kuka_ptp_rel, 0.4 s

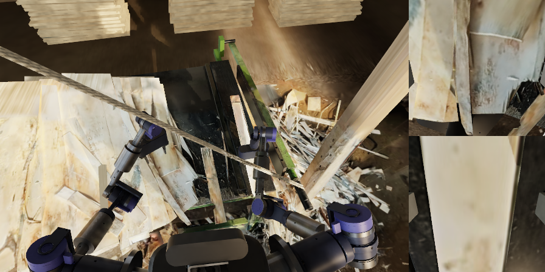R joints 137 -105 -51 -72 -41 102 -17, 562 -309 886, 1 -9 -100, 4 -100 9, 90. L joints 29 92 -65 -75 -29 129 -79, 545 215 1072, 0 0 -100, 49 -87 0, 90. Camera -105 6 2148, 57 -4 -82, -9 -100 -2

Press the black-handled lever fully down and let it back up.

R: PTP_REL {A1 -0.98, A2 -0.44, A3 -4.43, A4 -2.16, A5 -2.70, A6 2.46, A7 1.66}
R: GRIP(90.0)
